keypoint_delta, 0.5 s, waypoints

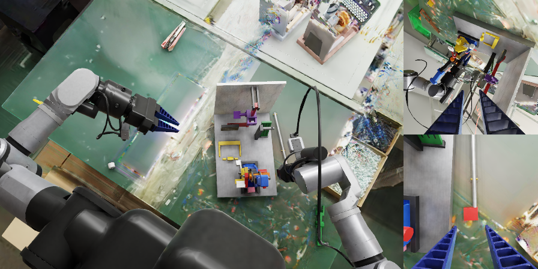R 296 1072 184, -4 97 25, 99 0 15, 49. L -76 899 284, 81 51 -28, -1 49 87, 27. Camera 1130, 0 96 28, 100 0 0

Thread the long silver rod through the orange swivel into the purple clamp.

R499543510495499499504499501 L500500500500502504501497496
